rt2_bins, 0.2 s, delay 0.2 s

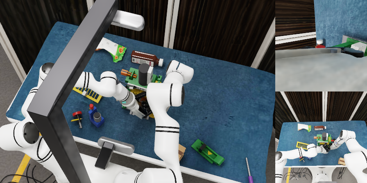R 468 -116 155, 87 -2 -50, -50 1 -87, 17, tips -14 81 137, -25 116 136, -27 81 80, -45 84 77, -63 89 72. L 447 -57 135, 89 -44 -13, -15 -1 -99, 24, tips 11 81 138, 25 122 138, 30 85 81, 49 88 78, 67 93 74. Camera -295 -242 1502, 47 16 -87, 31 -95 0

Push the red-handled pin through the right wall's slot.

0 125 127 131 128 128 128 183 128 128 128 128 130 129 128 128 128 128 128 128 128 128 128 106 128 128 133 124 120 105 128 123 130 128 134 130 128 128 128 128 128 128 128 128 128
